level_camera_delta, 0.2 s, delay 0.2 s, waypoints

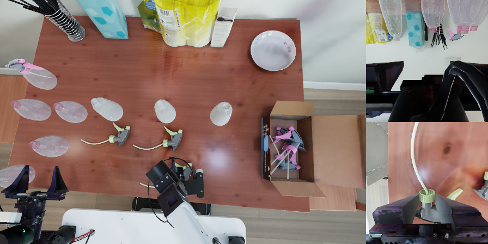R -68 675 -85, -7 100 6, -8 -6 100, 28. L -458 530 -40, 3 3 100, -100 -3 3, 88. Camera 713, -6 98 19, 100 6 0

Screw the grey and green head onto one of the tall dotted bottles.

R498513498499501500472
